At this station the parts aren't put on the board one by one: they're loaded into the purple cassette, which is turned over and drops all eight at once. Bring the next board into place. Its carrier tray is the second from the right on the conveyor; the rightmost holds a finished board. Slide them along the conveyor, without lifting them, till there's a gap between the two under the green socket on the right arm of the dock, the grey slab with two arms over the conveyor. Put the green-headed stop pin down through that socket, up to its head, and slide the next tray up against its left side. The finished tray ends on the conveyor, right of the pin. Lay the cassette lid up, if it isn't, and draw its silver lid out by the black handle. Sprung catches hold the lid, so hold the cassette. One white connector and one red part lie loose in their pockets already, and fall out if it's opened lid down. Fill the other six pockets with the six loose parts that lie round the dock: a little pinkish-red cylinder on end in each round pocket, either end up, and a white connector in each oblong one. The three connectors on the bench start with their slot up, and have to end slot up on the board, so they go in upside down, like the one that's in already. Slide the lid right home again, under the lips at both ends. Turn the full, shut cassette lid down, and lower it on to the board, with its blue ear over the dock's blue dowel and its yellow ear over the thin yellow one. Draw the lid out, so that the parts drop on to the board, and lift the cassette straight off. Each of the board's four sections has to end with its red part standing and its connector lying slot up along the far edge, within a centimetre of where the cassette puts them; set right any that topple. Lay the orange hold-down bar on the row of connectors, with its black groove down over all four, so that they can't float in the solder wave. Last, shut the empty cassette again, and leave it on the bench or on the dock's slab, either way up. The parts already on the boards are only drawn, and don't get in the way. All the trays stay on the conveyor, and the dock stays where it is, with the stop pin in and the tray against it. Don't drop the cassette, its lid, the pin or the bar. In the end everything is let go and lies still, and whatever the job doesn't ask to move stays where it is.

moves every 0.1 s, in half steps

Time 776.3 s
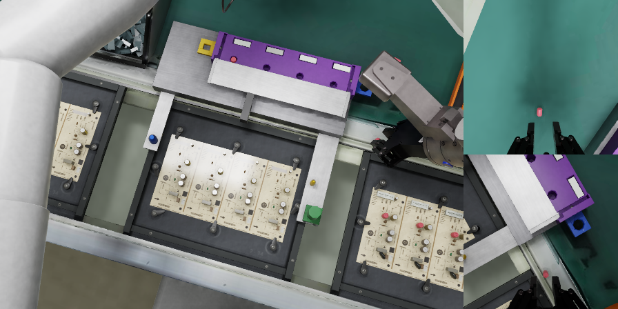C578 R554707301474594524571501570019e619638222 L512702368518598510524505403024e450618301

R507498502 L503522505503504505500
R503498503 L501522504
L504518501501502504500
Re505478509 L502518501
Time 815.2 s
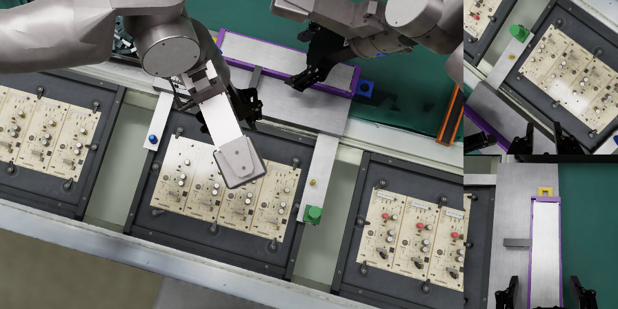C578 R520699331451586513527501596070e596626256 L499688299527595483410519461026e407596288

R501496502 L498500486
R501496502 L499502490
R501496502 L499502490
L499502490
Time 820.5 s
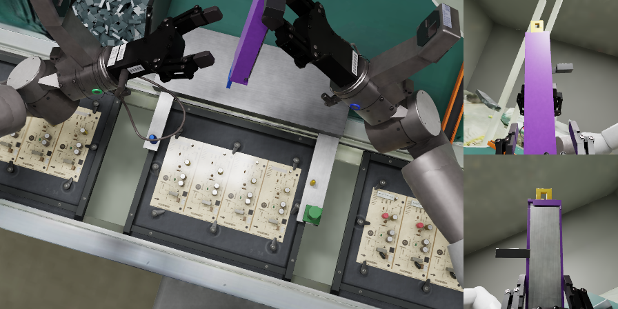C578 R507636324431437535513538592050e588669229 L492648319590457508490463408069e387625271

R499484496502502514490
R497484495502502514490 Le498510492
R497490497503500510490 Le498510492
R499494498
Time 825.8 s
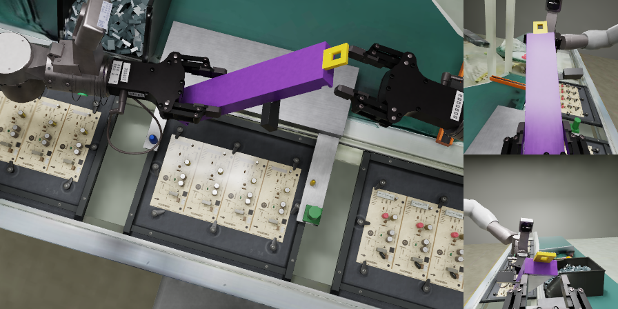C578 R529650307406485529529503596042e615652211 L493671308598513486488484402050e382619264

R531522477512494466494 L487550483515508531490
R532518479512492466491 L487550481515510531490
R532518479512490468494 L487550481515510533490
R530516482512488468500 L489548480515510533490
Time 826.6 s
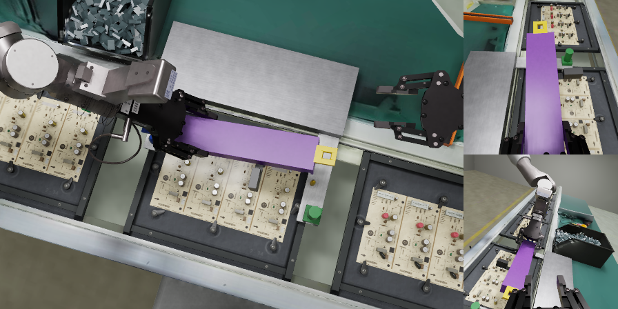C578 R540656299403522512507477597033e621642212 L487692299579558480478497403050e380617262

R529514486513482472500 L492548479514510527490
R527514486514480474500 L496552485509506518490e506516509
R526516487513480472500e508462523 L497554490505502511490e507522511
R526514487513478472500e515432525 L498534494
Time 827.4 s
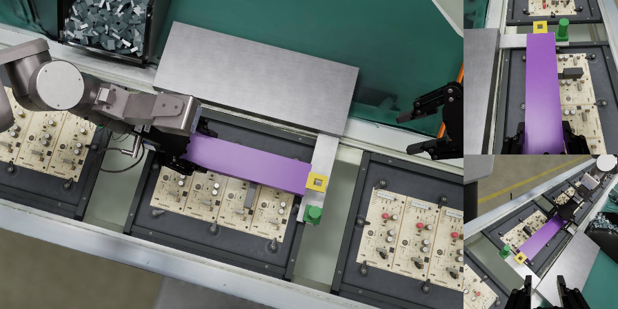C578 R550662291420559488461464585033e624617222 L486704295569570481473500404050e382619264

R530512488513474470500 L499502504
R528510488513474472500 L499502504
R526512489513476472500 L499502504
R524514488511476472500
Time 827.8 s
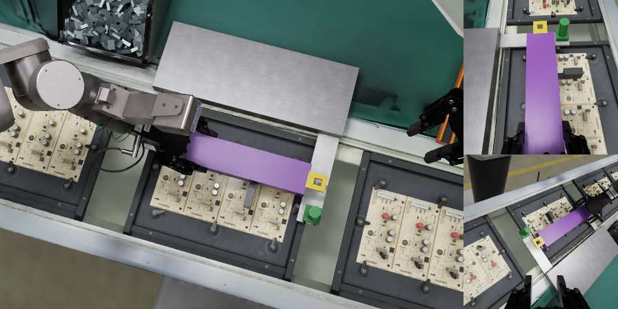C578 R555665289436574481440466572033e622603227 L486704296568570481473500404050e382619264

R519514485511474472500e484446517
R517514485511474472500
R512514484512474474500
R508518483510476477500
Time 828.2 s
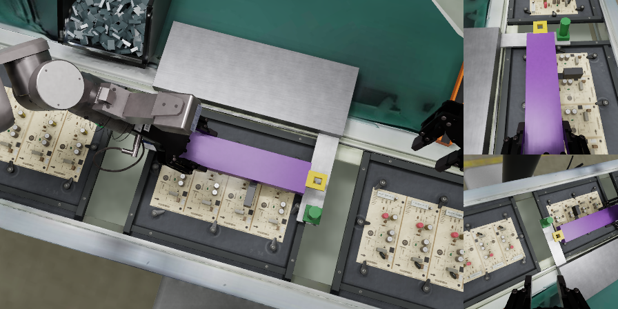C578 R558668286455587478422474557033e619595229 L486704296569570481473500404050e382619264

R504518482510476477500e480456511
R495520483510476477500e477448514
R496520485512478474500
R479526485511482478500
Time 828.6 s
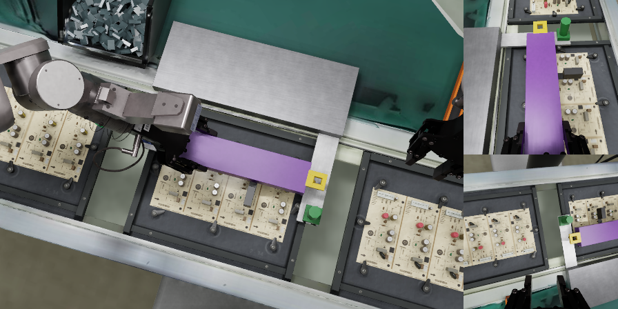C578 R557672283474594480410484542033e615588232 L486704296569570481473500404050e382619264

R462532483509484481500
R446534483507488486500e460464536
R436534484504492491500e453464541
R441534489504494491500
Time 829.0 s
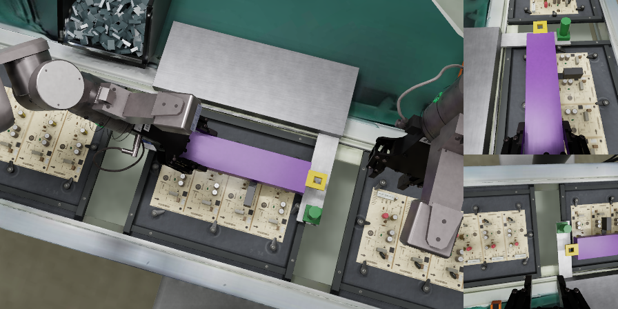C578 R546678280484597483407490534033e608584239 L486704296569570481473500404050e382619264

R461522492503496495500
R458524490503496495500
R447530494505498495500
R434536486504496493500
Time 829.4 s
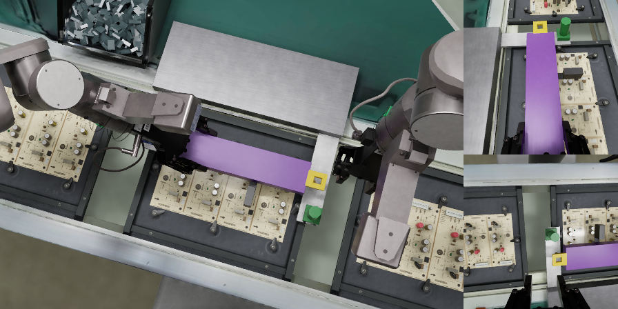C578 R536683279488598486406493532033e602583245 L486704296569570481473500404050e382619264

R458526489503496495500
R456526489503496495500
R444530492505498495500e448500539
R434534486503494495500
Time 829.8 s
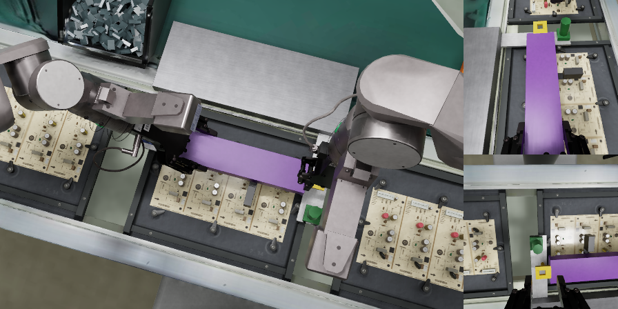C578 R525688278492599489405495530033e594583252 L486704296569570481473500404050e382619264

R456524489501496496500
R465520495501498496500
R467520499503500497500
R466520497503498497500
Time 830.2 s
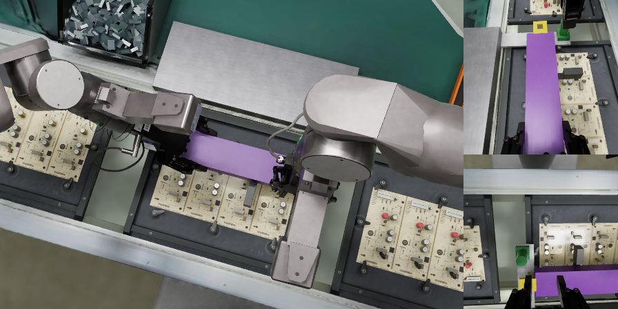C578 R518692276495599490404498528033e586584257 L486704296569570481473500404050e382619264

R474516497
R479512499
R484510500501500498500
R485508500
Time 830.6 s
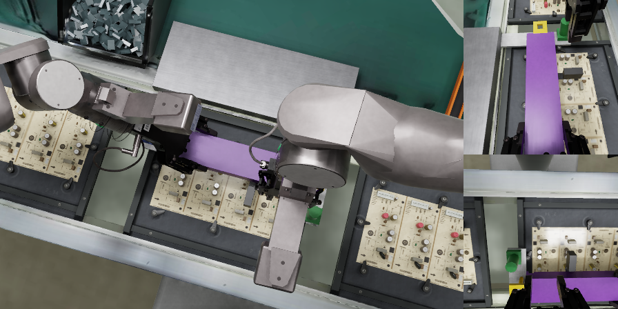C578 R514694276497600491404499527033e581585260 L486704296569570481473500404050e382619264

R487508497e494518510
R487508499e498522509
R485510500502500499500
R490508503
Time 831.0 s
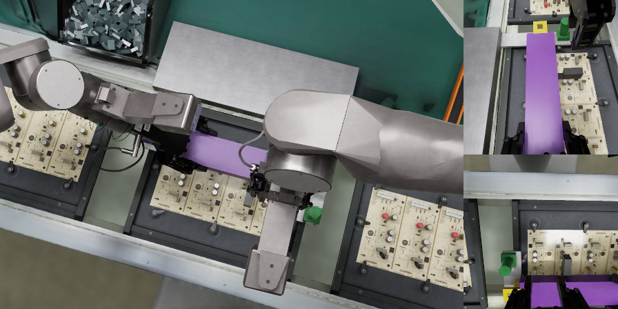C578 R511695275497600492404499526033e580587261 L486704296569570481473500404050e382619264

R496506501
hold
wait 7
R483512507 L496502501
R470522510 L494506502
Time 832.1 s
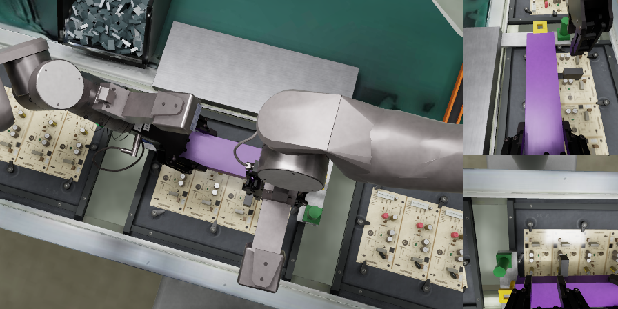C578 R510696276497600493404499527033e579588262 L486704296569570481473500404050e382619264

R469524506 L494506502501502502490
R474520505e485536514 L496508499
R479518506e491538513 L499506498
R478514502 L499506498
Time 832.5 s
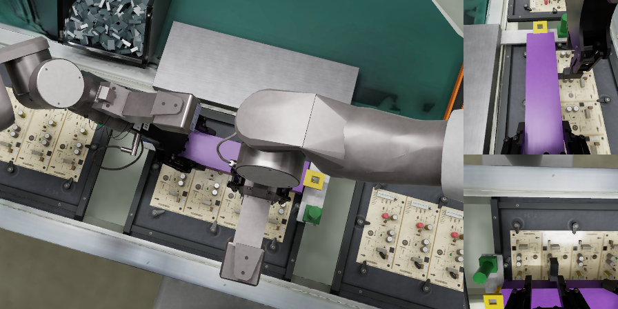C578 R504701278497600493404499527033e574595265 L485705297568571481473501404050e382620265

R482512503 L499506498
R486508504 L499506498
R488508501 L499506498
R490508501e499522504 L499504496
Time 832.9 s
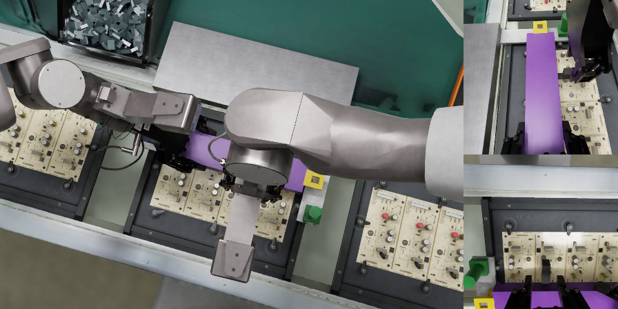C578 R502703279498600493404500526033e572597266 L486706297568571481473501404050e382620265

R494504500e503522503 L497508497
R495500497 L499512496
L499510496
L499506496
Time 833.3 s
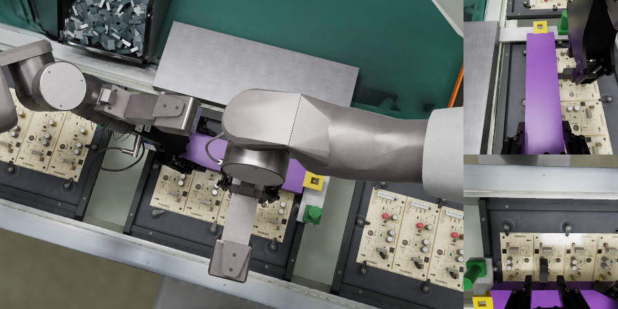C578 R501703279497600492404499526033e573599267 L486707297568571481473501404050e383620265

hold
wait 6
L500502500501498502490
L500506500
L499508498
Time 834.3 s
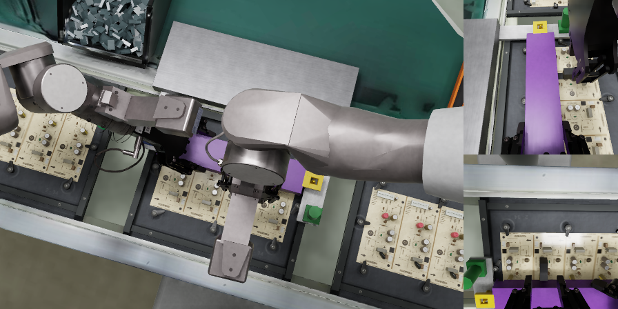C578 R501703279497600492404499526033e573599267 L485708296567572482473501404050e383620265

L499510498
L500510500
L499512498
L499512498
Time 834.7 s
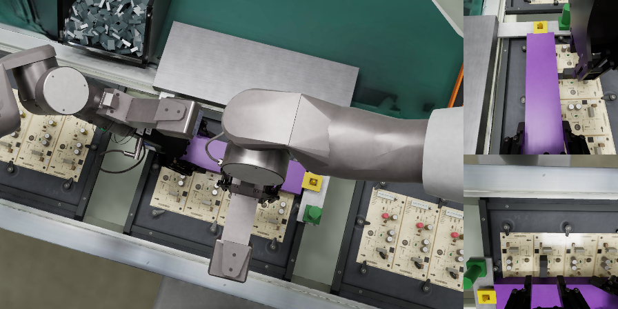C578 R501703279497600492404499526033e573599267 L485710296567572482473501404050e383621266

L499512498
L499512498
L499508498
L499504498
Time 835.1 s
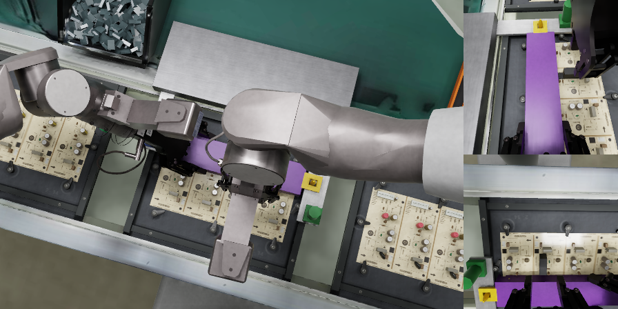C578 R501703279497600492404499526033e572600267 L485712296568571482473501404050e383621266

hold
hold
R499526498
R499550498
R500554492
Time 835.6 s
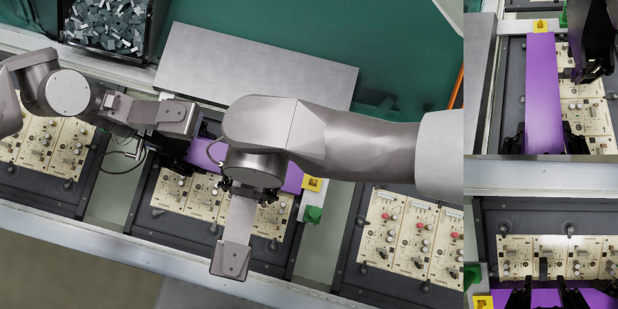C578 R501708279497600493404499526033e572603267 L485712296568572482473501404050e383621266

R500542492e501544504
R498532494e507544502
R496530493
R497518495498502501467
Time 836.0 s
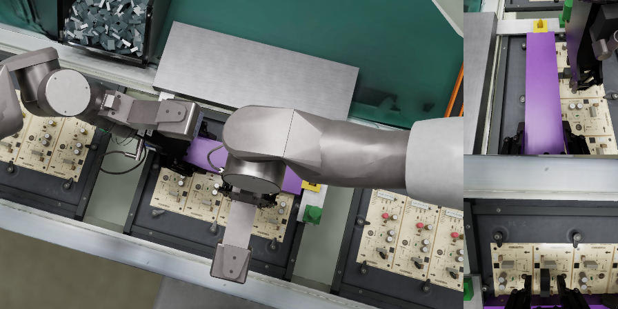C578 R501715278497600493404500527027e572609268 L485712296567572482473501404050e383621266

R499508498498502501467
R499500498498500501480
R499500498500500500489
R499500498500500500489
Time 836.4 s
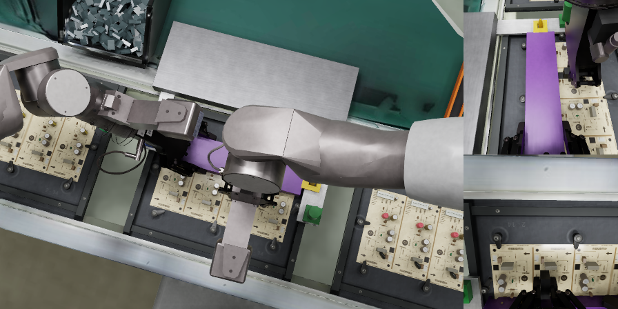C578 R501715278497600492404500527012e572610268 L485712296567572482473501404050e383621266

R499500498500500500489
R497500488
R494500477
R490500470
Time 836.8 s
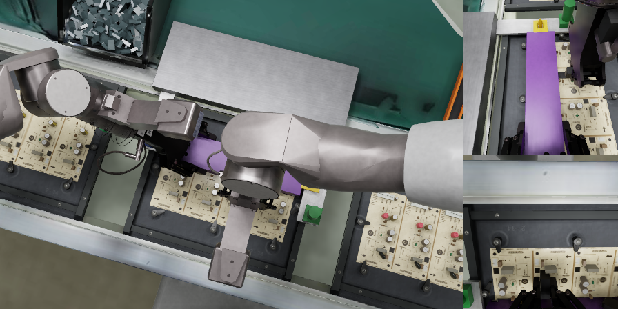C578 R501715277498600493404500528012e572610268 L485712296567572482473501404050e383621266

R488500464e506516498
R489500466e506518498
R489500468
R493500473
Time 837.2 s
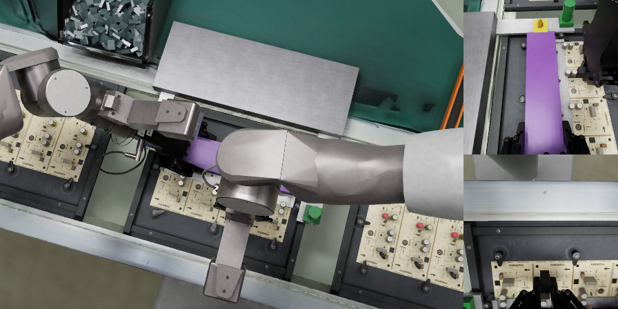C578 R499715272498600493404500528012e572612268 L485712296567572482473501404050e383621266

R494500479
R493500483
R493500481
R492500479
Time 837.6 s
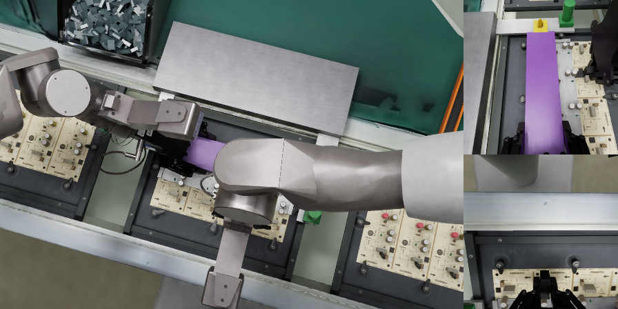C578 R499715270498600493404500527012e572612268 L485712296567572482473501404050e383621266

R493500481e504512499
R494500487e504510499
R498500492
hold
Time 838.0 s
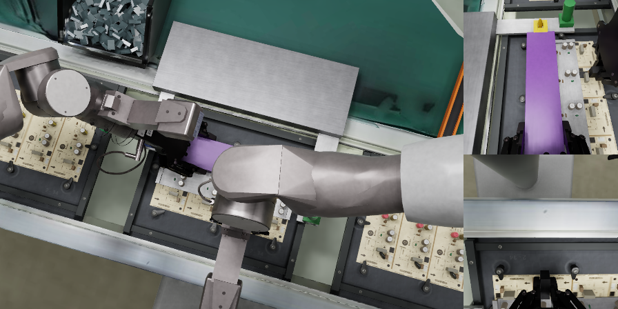C578 R498715268498600492404500527012e572614268 L485712296567572482473501404050e383621266

hold
R499498496
R499498496
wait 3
R498490501 L500490500
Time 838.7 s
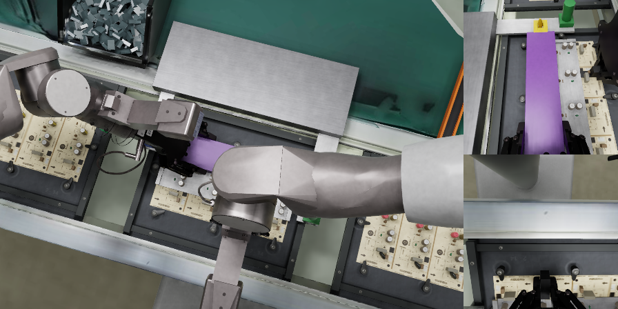C578 R498715267498600492404500527012e573613268 L485712296567572482474501404050e383621266

R498478501 L500478500
R500472500 L500470500
R499472502 L500468500
R499464502 L501460502
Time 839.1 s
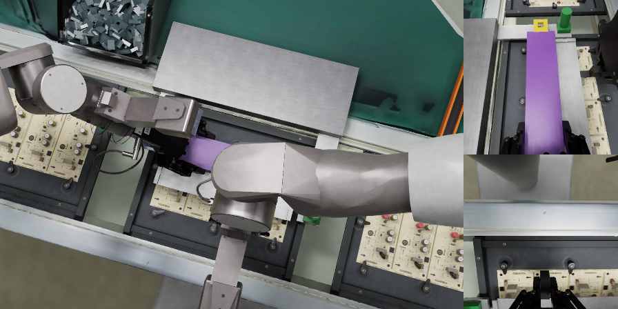C578 R498710267498600492404500527012e574611267 L485707295567572481473499404050e382620265

R499456502 L501452504
R504456515 L506450521
R507460527 L510454537
R516476552e507466494 L516472562
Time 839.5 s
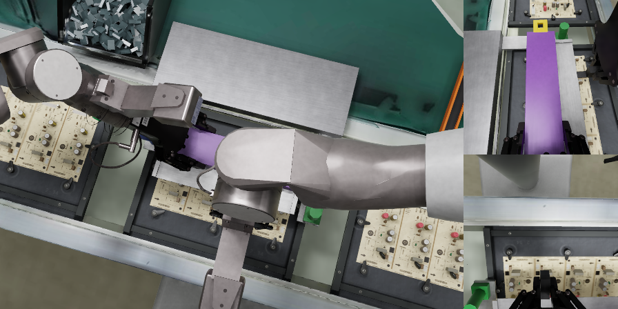C578 R499702269497600491404500526012e575606267 L486700297567571480473498404050e382619264

R520492569e503472497 L523486579
R520500561 L520492569
R519500557 L520494567
R521500565 L522496575
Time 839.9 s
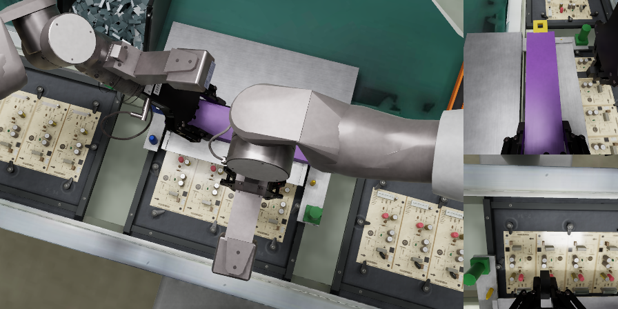C578 R503702281497600491404500526012e576603266 L490699309567571480473498404050e387620272

R518500559 L519494570e527520532
R517500557e494490500 L518494568e529522530
R523502564e490492503 L522496573
R522500558 L522494567
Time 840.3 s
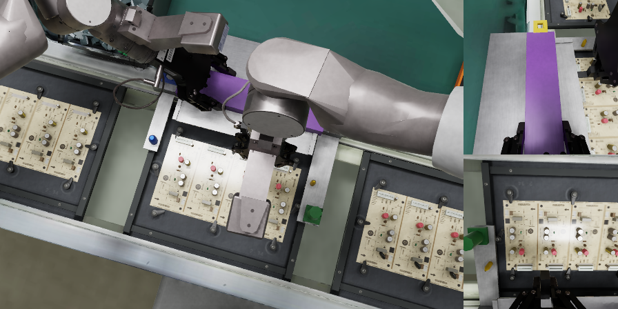C578 R506702291497600491403499526012e575603266 L493699319567572480473499404050e393624278

R520500559 L520494567
R519500563 L522496573
R517500556 L519494565
R511510541 L513502550
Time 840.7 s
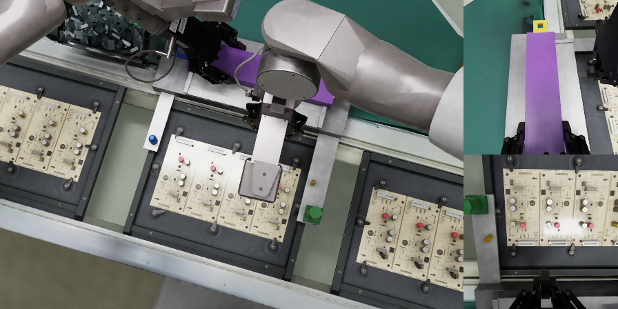C578 R510702303497600492404500527012e574604267 L498699331567571480473499404050e401626285

R508518531 L508510539
R505526517e486508504 L505520528
R502530506e488508503 L502524514
R502518499 L500514508
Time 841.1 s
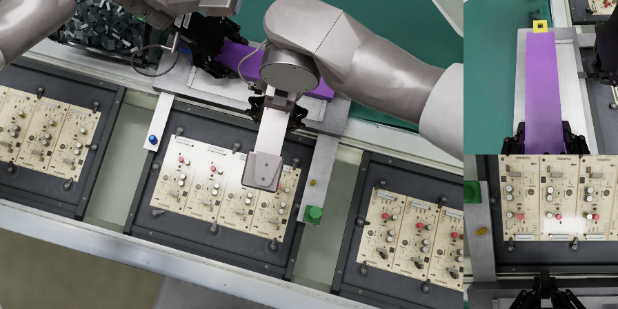C578 R511706306497600492404499527012e572606268 L498703334567571481473500404050e404627287

R502508499 L501502510
R505504509 L500502508
R504504515 L500502508
R505504517 L500502508
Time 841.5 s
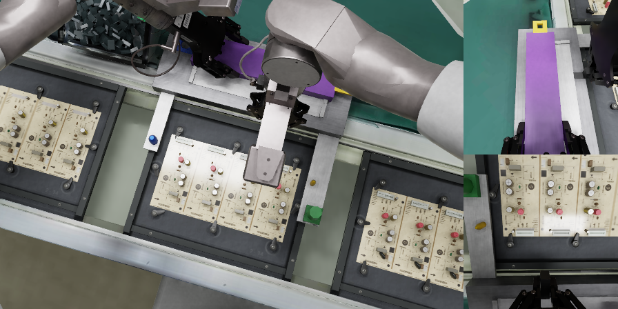C578 R512707308497600492404499527012e571607268 L499703334568571481473500404050e404627287

R503502510 L500502508
R503502510 L499502504
R503502512 L499502504
R504502514 L499502504
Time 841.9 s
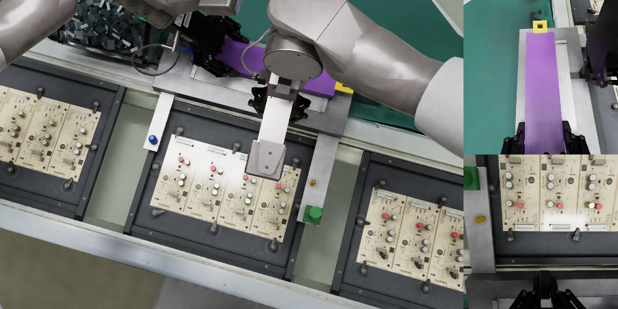C578 R512707310497600492404499527012e570607268 L499703334568571481473500404050e404628287

R504502514 L499502504
R503502510 L499502504
R502502508 L499502504
R501502504
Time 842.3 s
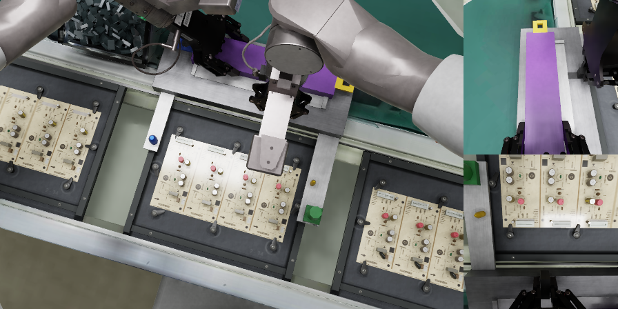C578 R513707311497600492404500527012e569608268 L499703335568571482473500404050e404628287

R501502504
R501502504
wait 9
R501502502500500500516 L498502501500500500521
R501502502500500500516 L498502501500500500521
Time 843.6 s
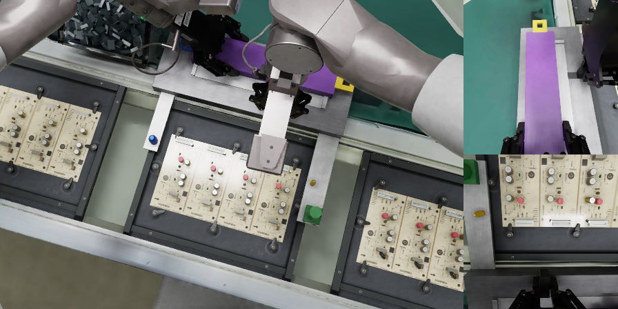C578 R513707311497600492404500527018e569608268 L499704335567572482473500404058e404628287

R502500501500500500514 L500500500500500500518
L501494504
L501494504
L501494504
L501494504
R511464501 L491468505495500497500
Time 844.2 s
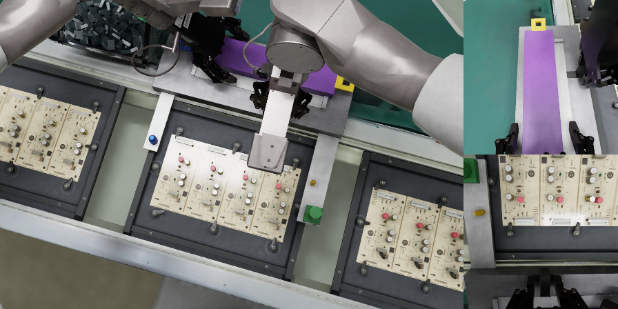C578 R513706311497600492404500527027e570607268 L498703334567571480473499404069e404628287

R520426505502500499500 L481440505489498497500
R544438511506502498506 L498442507484494494500
R566472505508504498506 L524458498481494491500
R579496500508504498500 L540472487477496492500
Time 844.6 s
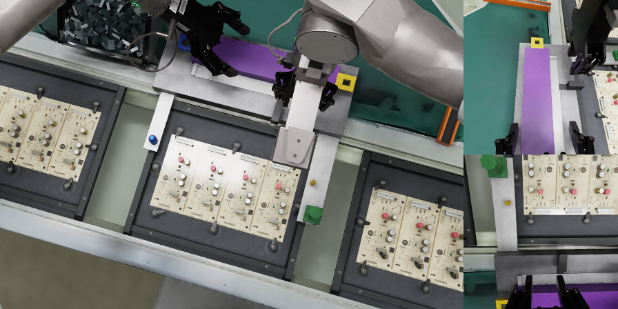C578 R523697312498600495404499528032e578601265 L500694333571565473475487404069e405626288

R549498499 L525484491486498495500
R548498500503502497505e525476485 L525484493486498495494
R560500501505502497505e530472482 L530478488481496493494
R581498501507504496500 L540474485477496492495
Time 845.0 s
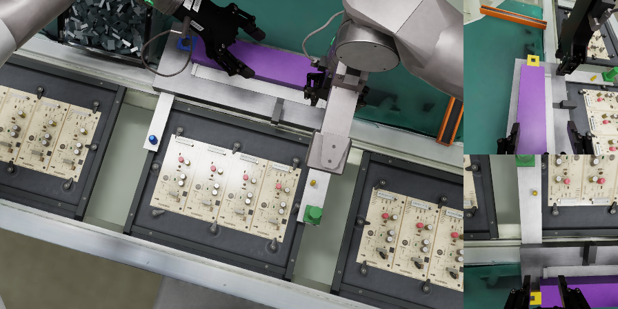C578 R534697312499600499404500529036e585597262 L506691330574559466476476406064e408628290

R554498500 L525484491484498494500
R551500499504504499505 L527484493486498493500
R562504500506502498505 L532478487480496493500
R579506502505504497500 L539474483477496492500
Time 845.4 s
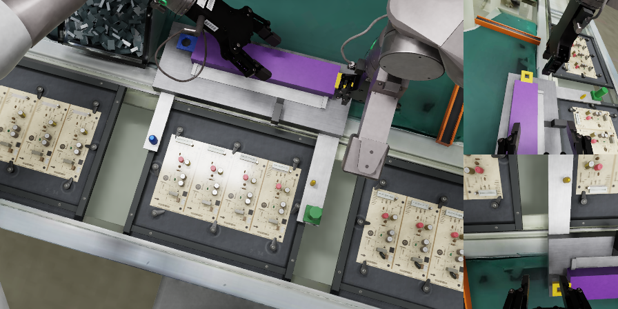C578 R546698313501600503405500531041e593595257 L512687327577550460477464410063e412629291

R551502499 L527484491486498495500
R549504499504504499500 L527484491486498495494e517496510
R561508502506502498500 L532476489480496493494e522498511
R577510502507504496500 L536478486478498494500
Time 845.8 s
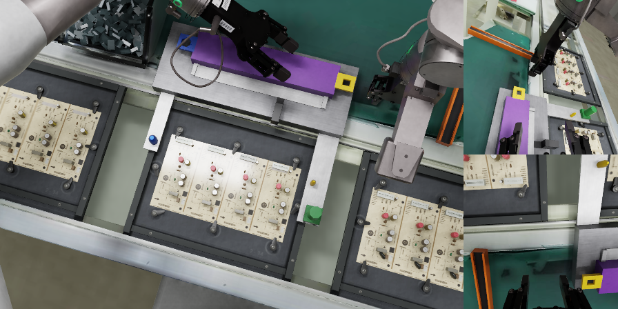C578 R558699313502600506406500533041e600596253 L518683324579541456476453415058e416630293

R549506499 L525486491484498496500
R548508500504504499500e535518476 L527486491484498494500
R561512502506504498500e540526471 L532478489480496493500
R570518500506506498500 L538476486479496491500
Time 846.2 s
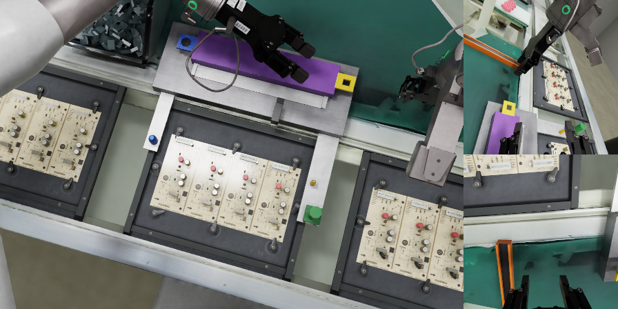C578 R568700314504599510406500535041e606598248 L523681322581533452476444420058e419632294

R545512498 L527482491486498493500
R539510498 L521486492488498495493
R537510500502502499500 L519484493486498495493
R539510500504504499500e520516480 L519488495489498497495
